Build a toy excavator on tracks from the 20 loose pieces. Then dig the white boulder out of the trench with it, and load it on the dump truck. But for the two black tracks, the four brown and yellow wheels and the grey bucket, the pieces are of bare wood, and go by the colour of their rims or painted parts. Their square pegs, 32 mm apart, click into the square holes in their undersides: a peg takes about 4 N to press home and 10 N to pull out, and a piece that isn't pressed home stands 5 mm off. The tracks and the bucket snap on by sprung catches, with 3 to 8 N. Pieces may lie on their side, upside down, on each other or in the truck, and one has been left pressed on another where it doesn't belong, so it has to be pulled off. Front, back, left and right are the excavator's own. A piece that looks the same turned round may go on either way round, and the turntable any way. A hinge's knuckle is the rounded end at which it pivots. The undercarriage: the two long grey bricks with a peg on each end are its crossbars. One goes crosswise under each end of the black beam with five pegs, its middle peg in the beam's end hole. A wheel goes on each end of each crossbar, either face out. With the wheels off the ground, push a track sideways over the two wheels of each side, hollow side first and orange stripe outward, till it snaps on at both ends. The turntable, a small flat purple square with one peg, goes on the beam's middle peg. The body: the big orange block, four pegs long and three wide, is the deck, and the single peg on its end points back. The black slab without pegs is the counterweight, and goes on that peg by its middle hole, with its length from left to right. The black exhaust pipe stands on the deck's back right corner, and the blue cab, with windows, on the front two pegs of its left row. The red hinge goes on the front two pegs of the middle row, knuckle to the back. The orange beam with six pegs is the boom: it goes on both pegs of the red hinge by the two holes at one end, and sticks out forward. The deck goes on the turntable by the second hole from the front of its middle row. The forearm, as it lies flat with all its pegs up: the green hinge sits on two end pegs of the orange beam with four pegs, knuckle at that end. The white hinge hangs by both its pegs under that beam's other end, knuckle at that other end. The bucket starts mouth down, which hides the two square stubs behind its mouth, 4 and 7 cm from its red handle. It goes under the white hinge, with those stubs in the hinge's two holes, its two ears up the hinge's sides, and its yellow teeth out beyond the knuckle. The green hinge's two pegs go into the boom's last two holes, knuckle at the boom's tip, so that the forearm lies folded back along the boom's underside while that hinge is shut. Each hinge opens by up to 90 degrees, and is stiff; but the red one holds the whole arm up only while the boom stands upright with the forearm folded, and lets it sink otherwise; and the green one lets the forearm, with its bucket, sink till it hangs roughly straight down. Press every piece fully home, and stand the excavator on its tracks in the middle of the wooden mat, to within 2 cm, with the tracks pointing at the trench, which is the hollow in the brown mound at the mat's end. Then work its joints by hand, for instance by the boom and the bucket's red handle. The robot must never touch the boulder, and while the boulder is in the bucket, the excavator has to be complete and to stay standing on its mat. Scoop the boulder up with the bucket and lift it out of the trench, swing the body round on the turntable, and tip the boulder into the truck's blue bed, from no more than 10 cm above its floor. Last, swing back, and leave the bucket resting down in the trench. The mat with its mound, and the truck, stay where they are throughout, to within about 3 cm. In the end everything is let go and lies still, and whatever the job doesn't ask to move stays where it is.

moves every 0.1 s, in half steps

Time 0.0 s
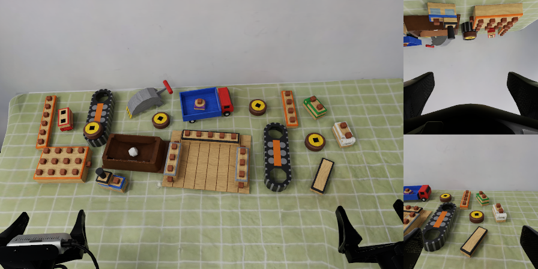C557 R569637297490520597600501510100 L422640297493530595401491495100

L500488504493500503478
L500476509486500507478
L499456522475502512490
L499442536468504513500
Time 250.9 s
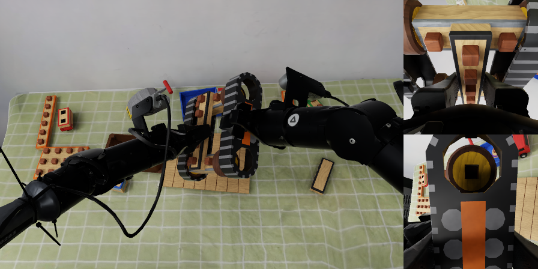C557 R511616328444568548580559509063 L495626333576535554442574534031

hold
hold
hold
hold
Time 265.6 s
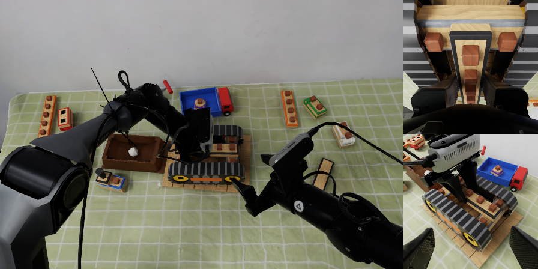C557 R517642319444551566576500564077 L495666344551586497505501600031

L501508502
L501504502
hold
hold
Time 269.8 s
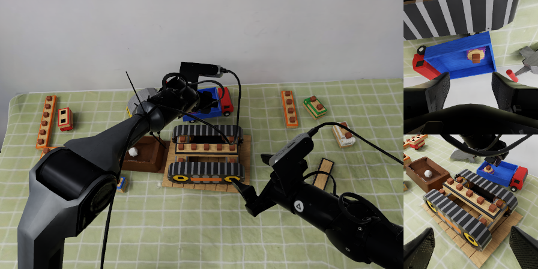C557 R517642319444551566576500564077 L487660379507579561401496516057

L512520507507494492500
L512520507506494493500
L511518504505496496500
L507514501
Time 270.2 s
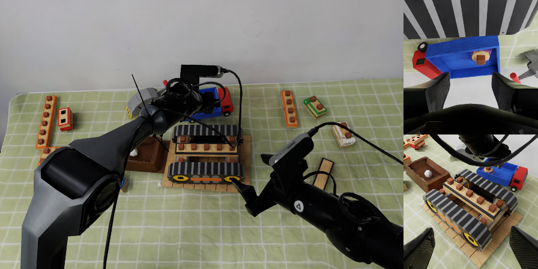C557 R517642319444551566576500564077 L489662381508577563401501512057

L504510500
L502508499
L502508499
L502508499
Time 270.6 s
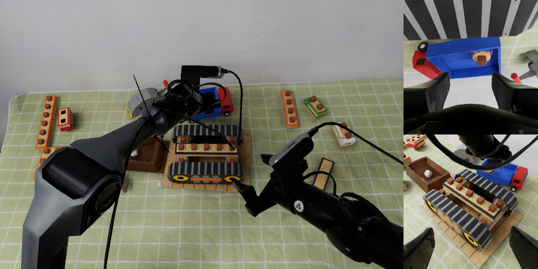C557 R517642319444551566576500564077 L489662381508577564401500512057

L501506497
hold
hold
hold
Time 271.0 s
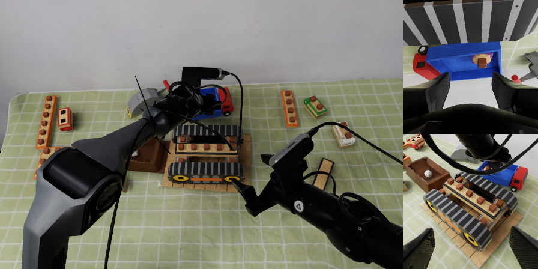C557 R517642319444551566576500564077 L489663380508577563401500512057

hold
R497496521504502500500 L494494492500496500469
R495490542509502500500 L485490483500492500469
R490486569514502502500 L478484473500488500483
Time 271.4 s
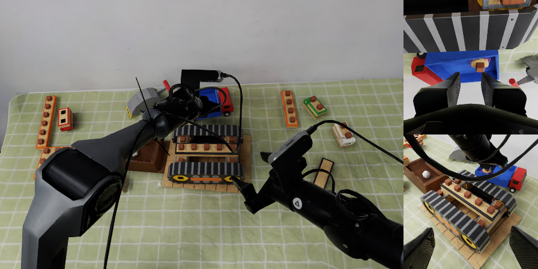C557 R517642322445550567577499564077 L488664378506577563400499510027

R488482587520500506500 L474472468502486499500
R487482581520498506500 L473470471502486499500
R485488582519494507500 L481478482502490499500
R487494586519492509500 L487484491
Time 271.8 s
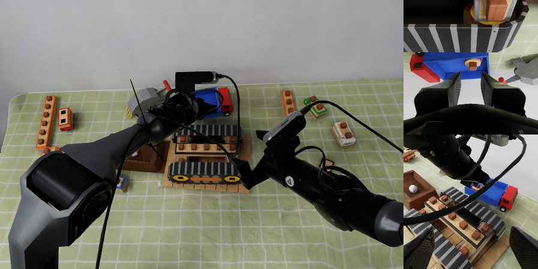C557 R516641335443542571576494565077 L485661375503577564400500504027

R488498578515492508500 L492490497
R490506578514488511500 L494490496
R492512572510484513500 L495490498
R494516567510484513500 L495490498
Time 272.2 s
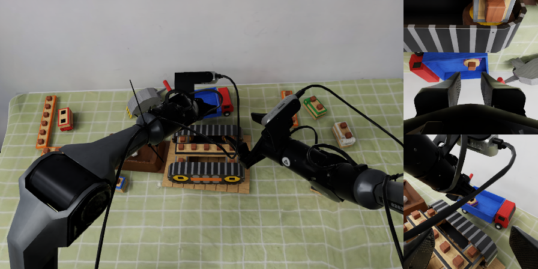C557 R515643346438536570573493568077 L485661374503577564400500504027

R493512547507486510500 L495490498
R496514535504488509500 L496494500
R499514527502488510500
R502516523502490510500
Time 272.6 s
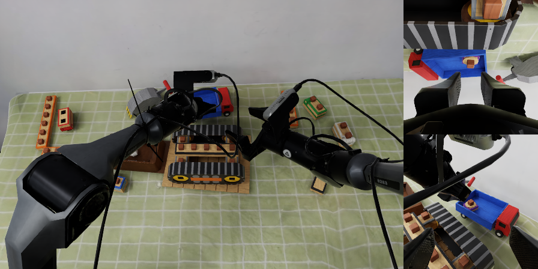C557 R515646352431532566568496573077 L484660374502577564400500503027

R501514522502490508500
R500512520502492508500
R502510519502492508500
R501510517501492506500
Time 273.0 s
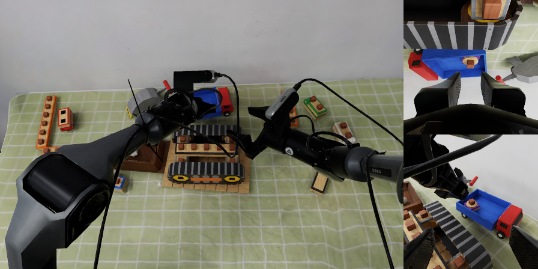C557 R515649354428530562565498576077 L484660374502577564400500503027

R501510517501494506500
R500508515501494506500
R501504511501496506500
R499500507
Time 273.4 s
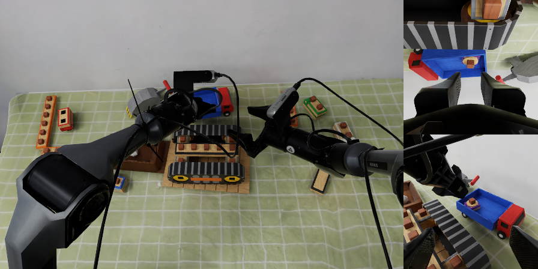C557 R516651356425529560563499578077 L484660374502577564400500503027

R498498505
R499498507
R499498507
R500498504
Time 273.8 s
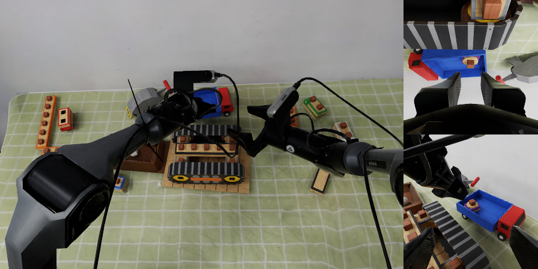C557 R515650356425528560562500578077 L484660374502577564400500503027

hold
hold
hold
L500510509500506500500
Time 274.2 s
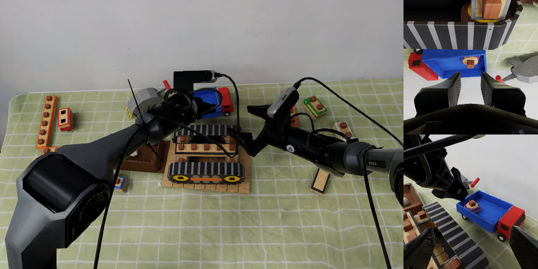C557 R515650356425527560562500578077 L484660374502577564400500503027

L500520520500510500500
L501530530500516500500
L501538535500516500500
L504538533499516498500
